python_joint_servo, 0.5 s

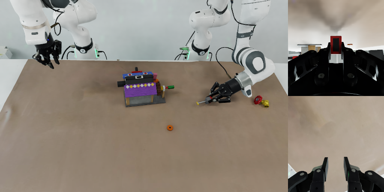R joints 24 -24 -21 -129 -10 108 -51, 441 -414 252, 0 -1 -100, 86 -51 1, 32. L joints 7 8 8 -141 -75 113 -32, 481 356 40, 27 -83 -49, 95 30 3, 23. Camera 1073 -34 853, -60 3 -80, 2 100 3
right.servo_j([0.412, -0.415, -0.375, -2.253, -0.177, 1.877, -0.891])
right.gripper.move(0.032)
left.servo_j([0.115, 0.148, 0.131, -2.460, -1.313, 1.978, -0.552])
left.gripper.move(0.023)

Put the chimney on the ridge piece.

right.gripper.move(0.031)
left.servo_j([0.053, -0.021, 0.114, -2.473, -1.165, 2.009, -0.432])
left.gripper.move(0.000)
